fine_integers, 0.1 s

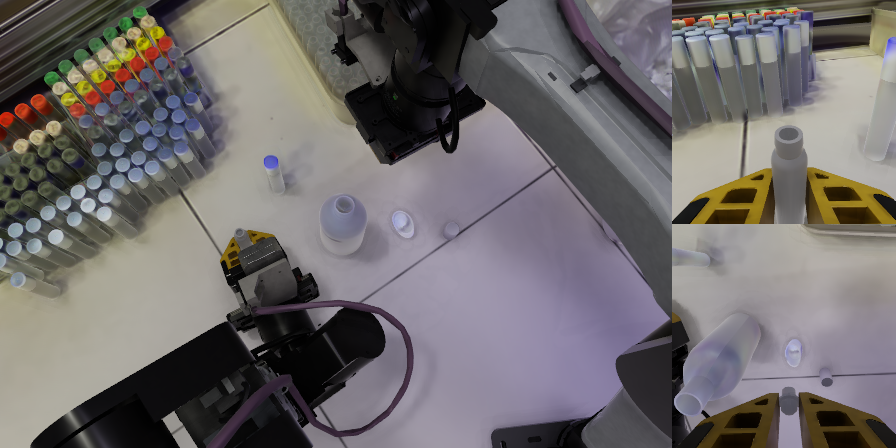R 323 -69 167, 3 8 -100, 41 -91 -6, 10. L 270 101 33, 93 35 -13, 35 -93 -3, 14. Camera 104 15 701, 26 -3 -97, -11 -99 0
32312,-6897,16746,-29962,-6423,-713,973,26982,10124,3306,-21535,-3683,-18818,1399

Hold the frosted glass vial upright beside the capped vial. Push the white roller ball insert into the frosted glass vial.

33028,-2777,17565,-29731,-5964,-1072,620,27033,10086,3193,-21520,-3758,-18858,0
